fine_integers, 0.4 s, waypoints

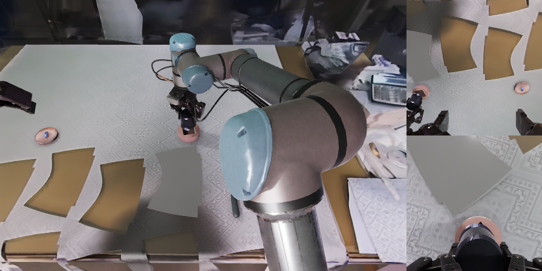R 669 64 98, -1 0 -100, 43 90 0, 57. L 369 390 423, 48 -1 -88, 2 100 0, 88. Camera 3 -4 760, 66 1 -75, 1 -100 0
66923,6377,9784,-6990,-30540,5,5683,36879,38989,42323,188,26364,-117,8758

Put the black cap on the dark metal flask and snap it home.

70298,-5201,13170,-7967,-30320,-18,1669,36880,38990,42322,188,26365,-117,8760
